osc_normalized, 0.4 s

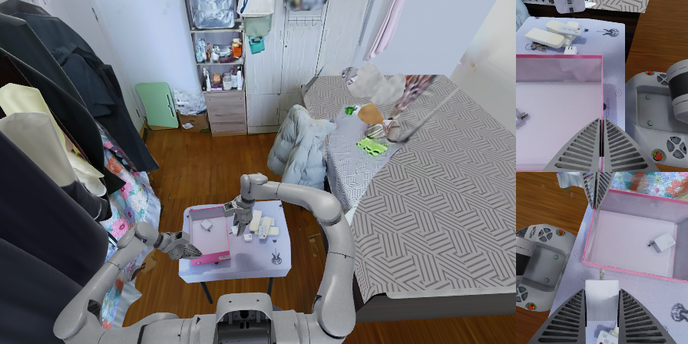R 494 47 201, -8 21 -97, 95 32 0, 48. L 410 237 112, 7 -57 -82, -99 -13 1, 2. Camera -120 -16 1281, 68 -4 -73, -4 -100 1

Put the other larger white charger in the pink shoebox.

[0.007, 0.559, -0.191, 0.005, -0.014, -0.356, 0.40, 0.000, 0.000, 0.000, 0.001, -0.004, 0.000, 1.00]
